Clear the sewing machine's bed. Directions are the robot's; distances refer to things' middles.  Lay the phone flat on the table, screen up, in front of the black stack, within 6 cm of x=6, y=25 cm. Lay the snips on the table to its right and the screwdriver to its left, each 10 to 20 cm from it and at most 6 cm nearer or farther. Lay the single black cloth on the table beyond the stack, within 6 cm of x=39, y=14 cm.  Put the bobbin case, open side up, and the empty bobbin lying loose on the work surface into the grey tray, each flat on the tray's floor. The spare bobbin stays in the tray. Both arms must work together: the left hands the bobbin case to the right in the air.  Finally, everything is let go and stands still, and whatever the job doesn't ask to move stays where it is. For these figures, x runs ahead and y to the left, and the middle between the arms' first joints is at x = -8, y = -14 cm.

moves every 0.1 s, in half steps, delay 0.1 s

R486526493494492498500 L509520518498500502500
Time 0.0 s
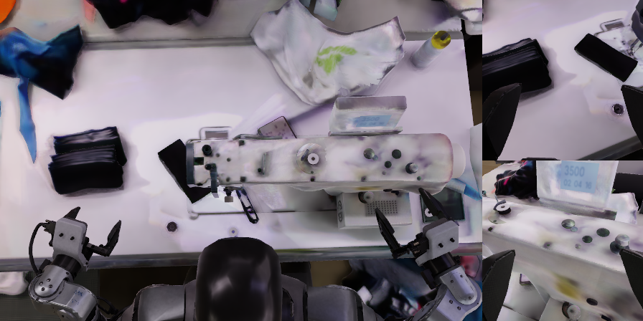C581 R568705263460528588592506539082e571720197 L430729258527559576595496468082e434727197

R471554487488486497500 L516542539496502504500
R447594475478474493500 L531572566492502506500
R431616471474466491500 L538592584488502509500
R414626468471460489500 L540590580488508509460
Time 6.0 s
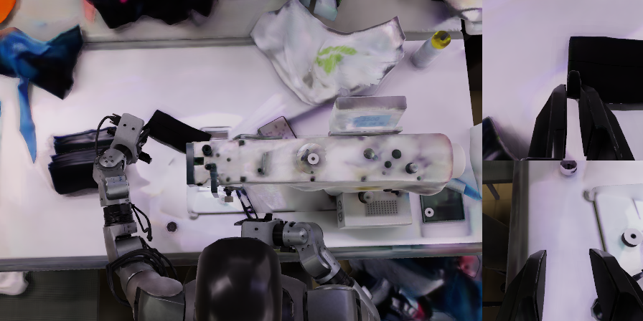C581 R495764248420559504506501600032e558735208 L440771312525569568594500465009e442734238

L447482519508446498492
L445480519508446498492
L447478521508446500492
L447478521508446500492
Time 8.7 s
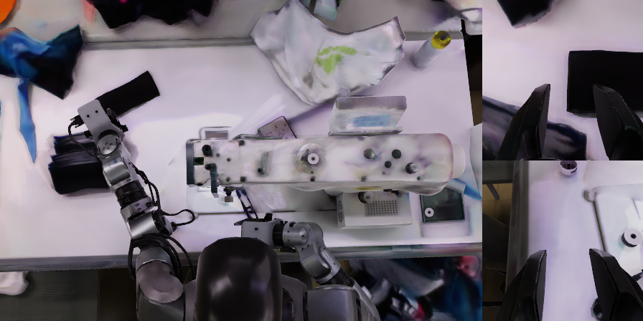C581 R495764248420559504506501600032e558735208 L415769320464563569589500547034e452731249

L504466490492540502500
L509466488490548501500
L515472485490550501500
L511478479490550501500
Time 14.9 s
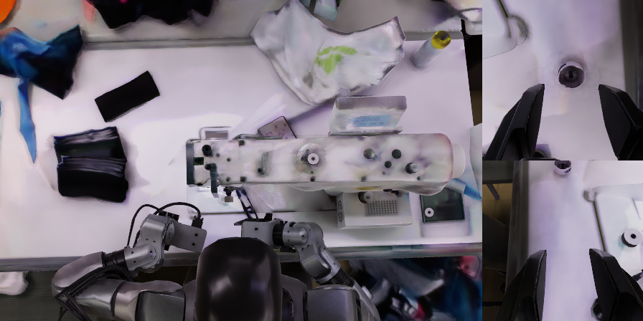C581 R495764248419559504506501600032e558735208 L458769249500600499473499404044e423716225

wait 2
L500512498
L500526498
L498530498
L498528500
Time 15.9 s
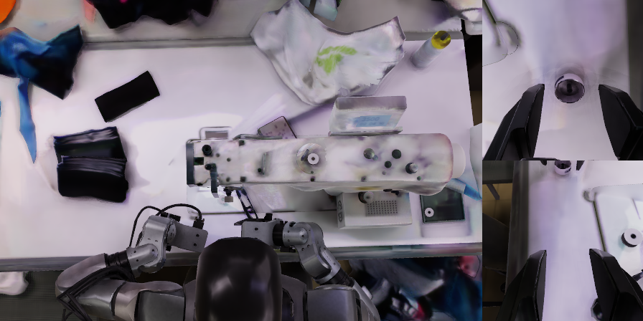C581 R495764248419559504506501600032e558735208 L459774248501600498474498403038e424718224

L498500504502500502481
L498500502500502502488
L498500502500500502488
L498500502500500502488
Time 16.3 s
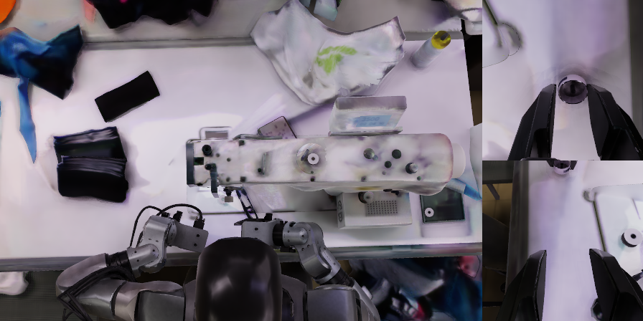C581 R495764248419559504506501600032e558735208 L459774249500600499473499404024e424718225

hold
hold
hold
hold
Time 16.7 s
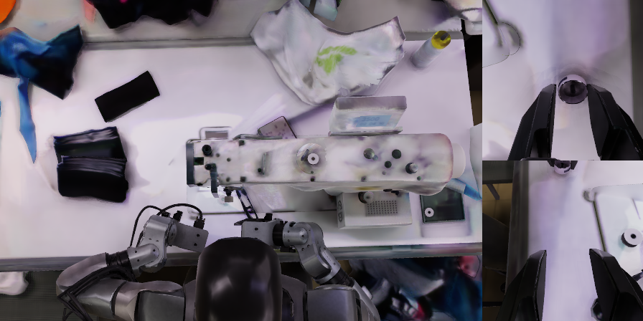C581 R495764248419559504506501600032e558735208 L459774249500600499473499404024e424718224

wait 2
L500496500500488492490
L502490500501478484490
L504484500499466474490
L508476504502460468490
L510474506504458466490
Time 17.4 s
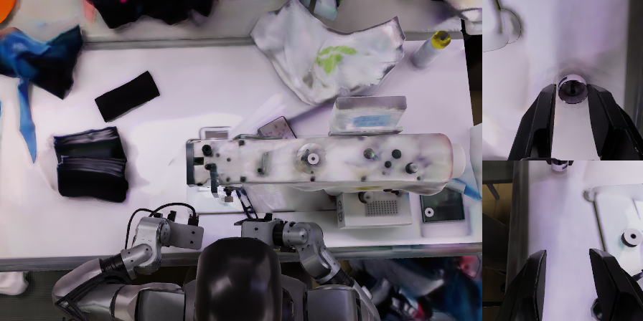C581 R495764248419559504506501600032e558735208 L458774248508600498488499401024e423717220

L511472511506458466490
R494500504512498501504 L511472517508458466490
R488498509524496499500 L511474517506458466490
R483498511532494500500 L511476519506456466490
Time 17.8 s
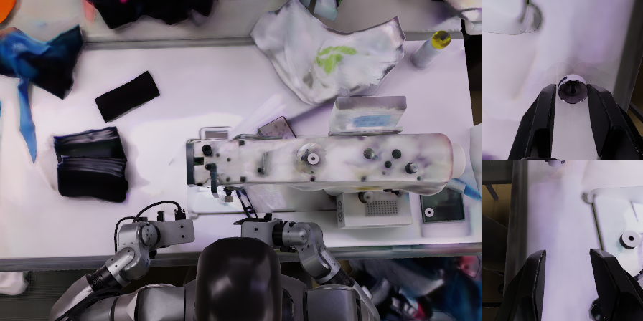C581 R494763249419558507505495600035e558735208 L459770248529596504519499402024e424717209

R481498511536494498500 L511478519504454466490
R481498513538494498500 L517484519502448462490
R481498511540494498500 L521486521502444460490
R481498511540492500500 L527492523500440458490
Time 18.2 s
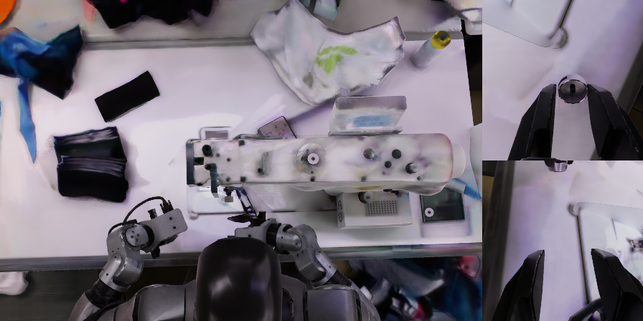C581 R491763251419556516502476597035e558735208 L462767251544588517543495410024e428722202

R481498511538492500500 L527494523498440458490
R481498511538492500500 L529498521498440458490
R481496511540492498500 L529498519498442458490
R481496511540492498500 L529498521498442458490
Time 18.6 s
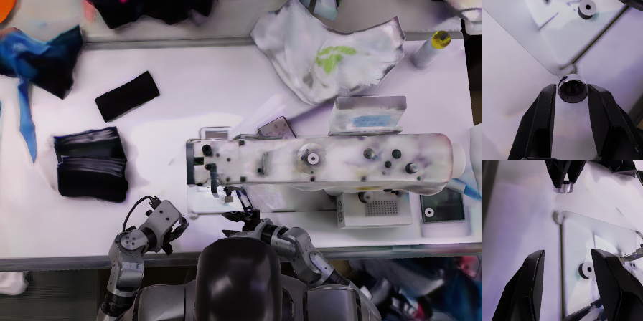C581 R488762254418551526499454589035e558735208 L467766256556574537571481432024e439731196

R479496511540492498500 L529498519498442458490
R482498509536494498500 L527496513498450462490
R484500507532494500500 L524496509500458468490
R490500503520496499500 L530488500501476482490
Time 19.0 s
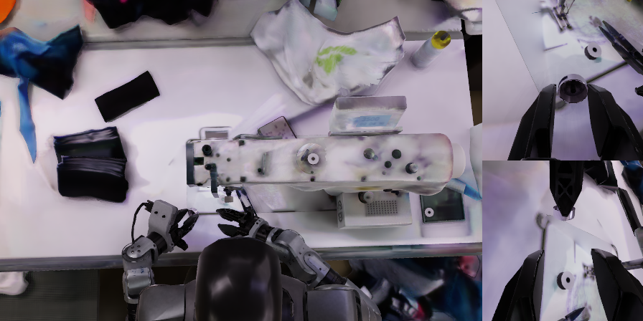C581 R485762256418545534495434575035e558735209 L472766260555561556583462460024e454737192

R494500500508496500500 L540482492501490490490
L534482492
L520488495
L510494497
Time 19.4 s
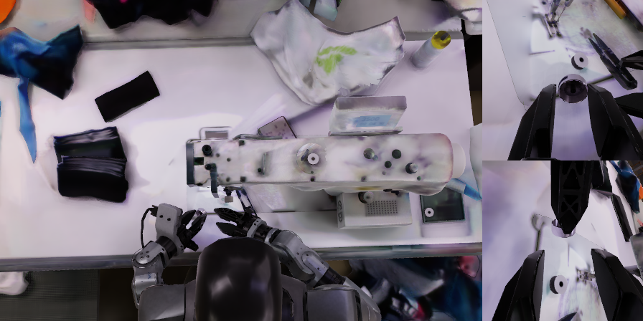C581 R484762257417543535494430571035e558736210 L476765260554558561584457466024e460737190

L508494496
L508494498
L508494498
L506496498
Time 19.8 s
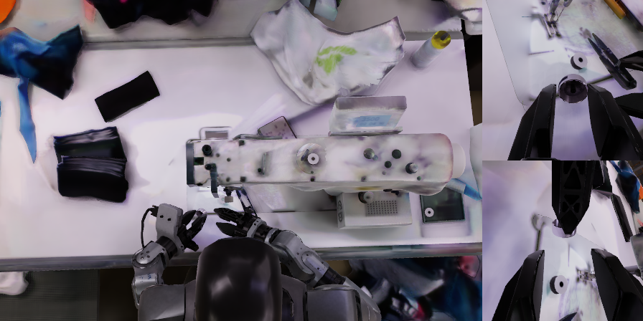C581 R484762257417543535494430571035e558736210 L476764260554558561584457466024e460737190

L504498498
L504498498
hold
hold
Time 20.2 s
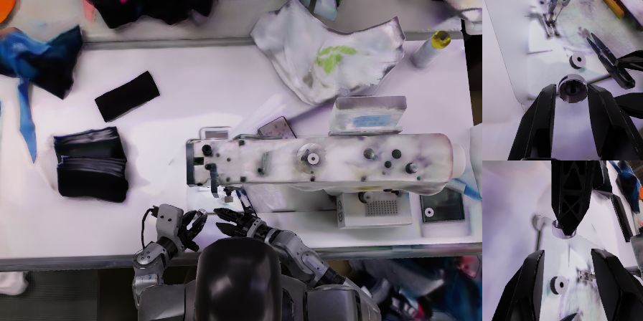C581 R484762256417543535494430571035e558736210 L477764259554558560584457466024e460737190

hold
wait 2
R482506503
R464514508
R463520510
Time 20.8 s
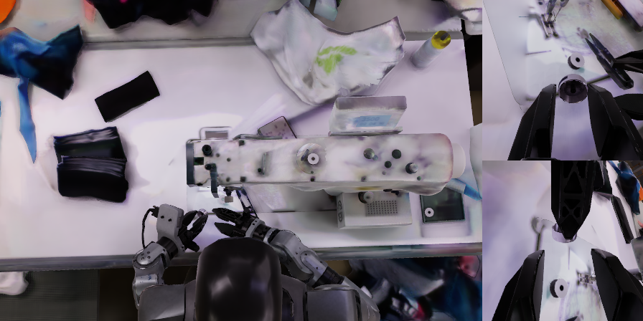C581 R482762257416542535494430571035e557736211 L477764259555558560584457466024e460737190

R474520509
R480518509
R477516511
R486512505
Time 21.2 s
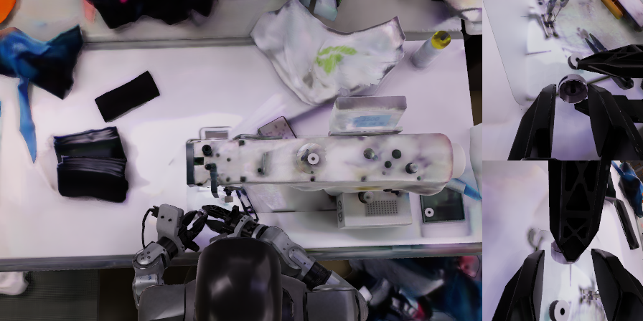C581 R477764259416543535494430572035e552738213 L477764259555558561584457466024e460737190

R496508502
R500502500500500498477
R500500502500502498477
R500500502500502498487
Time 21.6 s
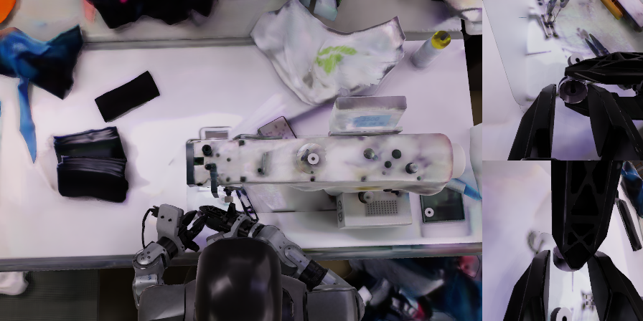C581 R476765259417543535494431572026e550739214 L477764259555558561584457466024e460737190

R500500502502502498489
R500500502502500500489
R500500502502500500489
hold
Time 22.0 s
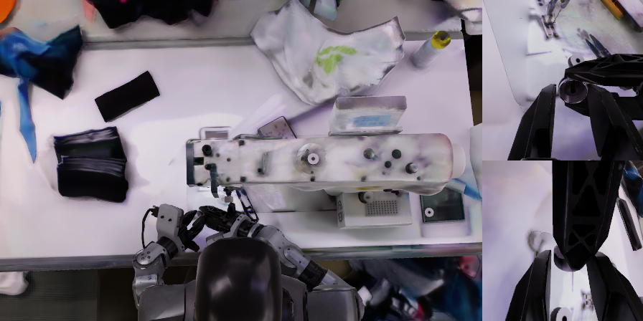C581 R476766259417544535494431572025e550739214 L477764260554558561584457466025e460737190

hold
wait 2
L500502500500500500514
L500500500500500500512
L500500500500500500509
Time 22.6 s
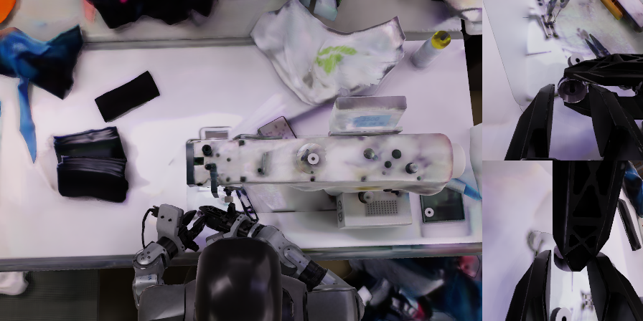C581 R476766259417543535494430571025e550739214 L477764259555558561583457466031e460737190

hold
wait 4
L490494494500502502500
L481488485
L475490489503518510500
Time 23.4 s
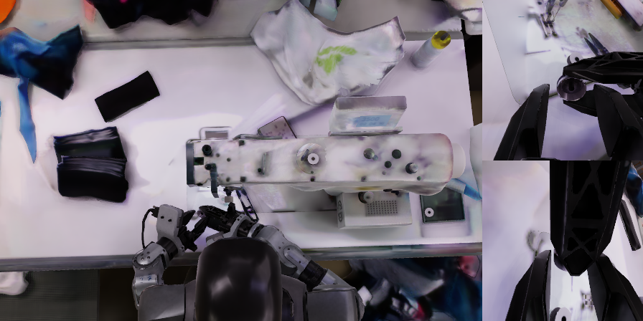C581 R476766259417543535494430571025e550739214 L476764258555558560583457465036e457736190

L474498497505532518500
R522484495 L468506504509548528500
R544470492 L464512506508554532500
R579458486496512508490 L458516506508558534500
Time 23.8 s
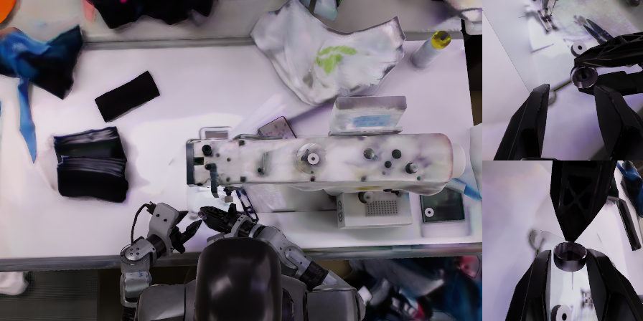C581 R479764258418545535492430571025e554737211 L471763258561564547576471442036e446734194

R601456481491526514490 L456516508508558536500
R623456476487538519490 L456514506508558536500
R629452480489544525490 L456510506510558537500
R635452483489550527490 L454508506510558537500
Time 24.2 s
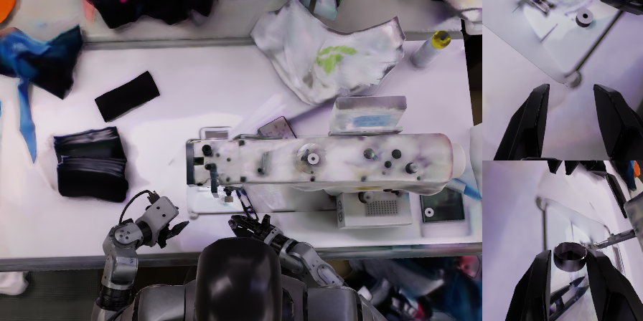C581 R500759252422542546512438577025e565725198 L465766258560575527554487417036e434728201

R639454483489552527490 L450506505510558537500
R641454483491552528490 L450506503510560537500
R645458483491550526490 L448504503510560539500
R651462486489552523490 L448502505512560539500
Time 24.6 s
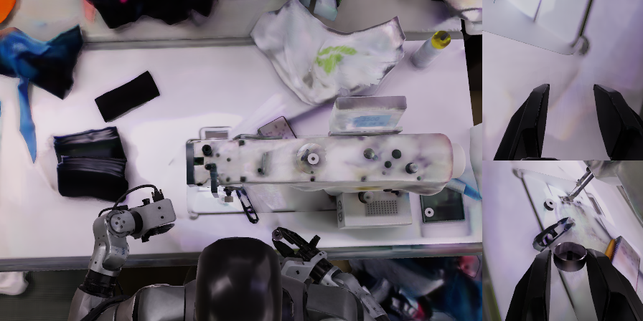C581 R523753246433537565544450574025e572706188 L457767257550586510520499402036e426721207

R653466486487552523490 L446500505512560539500e472452533
R659472492489558523490 L446500505512560539500e474450533
R664476498493562524490 L448498505512562537500
R668482504493564522490 L449498509512562537500
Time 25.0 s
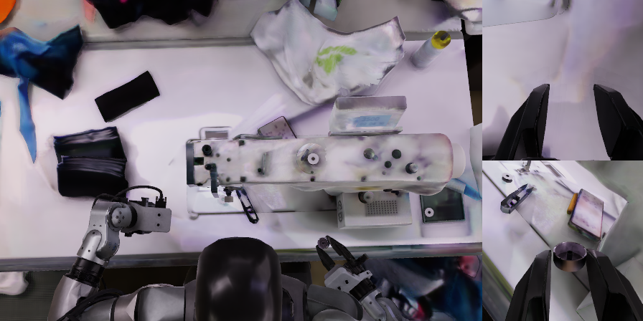C581 R548749244451534580572464559025e574695187 L449767256532595498482505402036e422714212

R670488505491564522490 L447498509512562537500
R670492503489564521490 L445498509512560539500
R672492501489566519490 L446496507512558539500
R672500505487568519490 L453494510512548533500
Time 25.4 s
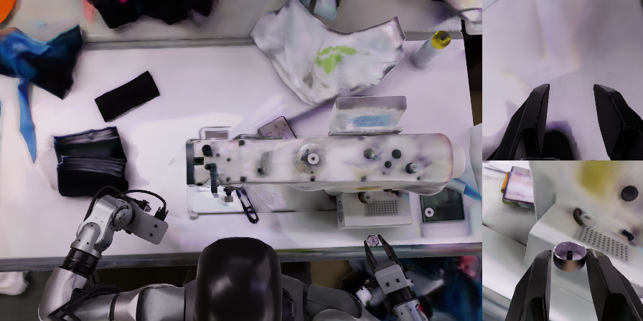C581 R574747246477534591593480531025e576694190 L442768256511599495446502416036e420709216

R672508511487570519490 L461494512511538525500
R661530526481570519490 L475494513507520514500e497480510
R648546538477568517490 L481494515506508508500e497484510
R631560555473564515490 L487494515506500506500
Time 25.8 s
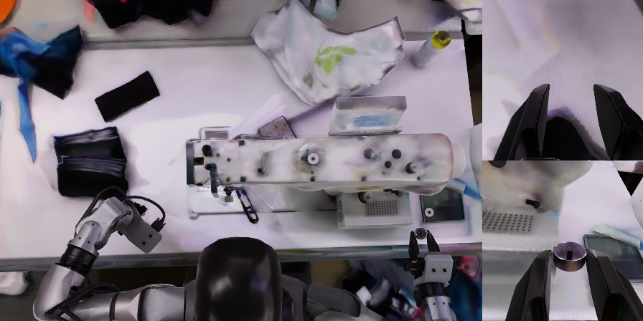C581 R596750251504539592600494498025e578695195 L438768256502600496433498426036e420706217

R623568560471564513490 L489494513506498504500
R600562545471552511490 L489492515506498504500
R581550524476542507490 L489492515506500504500
R558526501484526499490 L491492514506500504500
